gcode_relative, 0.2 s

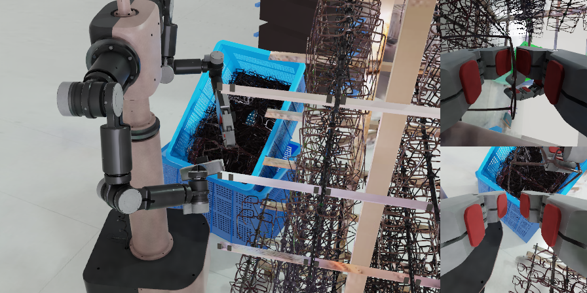R 254 -12 701, -4 84 -55, 97 16 18, 26. L 340 81 739, 25 -93 -28, -1 -30 96, 8. Camera 448 -1503 1821, -8 82 -56, 100 10 0

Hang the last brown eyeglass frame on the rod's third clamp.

T1 G91 G1 X-1.9 Y1.0 Z0.7 A0.1 B0.0 C0.1 S25.6
T2 G91 G1 X-0.6 Y-2.4 Z1.2 A-0.4 B-0.9 C0.1 S8.0
